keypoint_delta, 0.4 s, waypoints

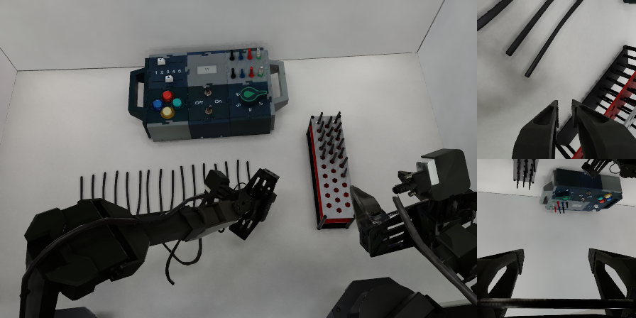R 188 545 218, -30 57 77, -95 -6 -32, 71. L 53 879 324, 42 79 44, 46 -61 65, 13. Camera 931, -2 90 43, 100 2 0

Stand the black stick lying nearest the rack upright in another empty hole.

R500500500 L500498476460495535434494546
